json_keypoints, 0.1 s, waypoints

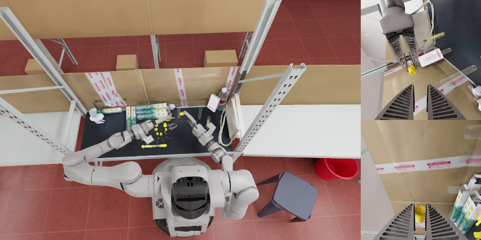R 513 -24 224, 82 57 8, 9 2 -100, 22. L 491 95 224, 51 -85 -16, 26 32 -91, 26. Camera -173 45 1453, 46 -2 -89, -5 -100 0
{"right": {"points": [414.9, -92.3, 214.0, 511.2, -24.3, 244.5, 514.8, -23.5, 203.1]}, "left": {"points": [430.2, 197.0, 242.7, 496.8, 102.6, 203.0, 485.0, 87.8, 244.8]}}

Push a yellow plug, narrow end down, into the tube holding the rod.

{"right": {"points": [412.3, -133.6, 224.2, 511.9, -64.8, 232.0, 514.1, -73.2, 197.7]}, "left": {"points": [442.8, 217.9, 237.6, 499.3, 123.5, 184.2, 481.3, 102.6, 223.3]}}
